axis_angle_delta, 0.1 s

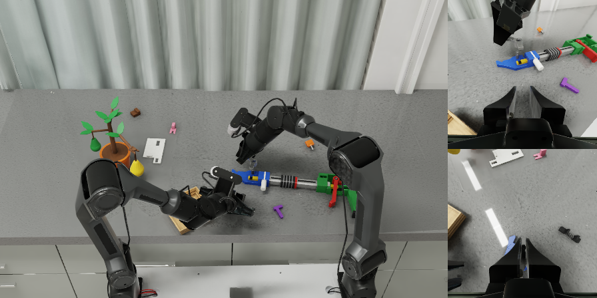R 344 -16 70, 24 44 -87, 87 -50 -1, 6. L 207 5 41, 69 -45 -57, -53 -85 3, 23. Camera -653 64 1065, 71 -2 -70, -2 -100 0

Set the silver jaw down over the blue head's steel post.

right position: 0.6 0.0 -0.6; rotation: -0.52 -0.81 -0.28 1.0; gripper: 0.0
left position: 0.5 -0.3 0.7; rotation: 0.22 -0.89 -0.39 3.9; gripper: 2.4
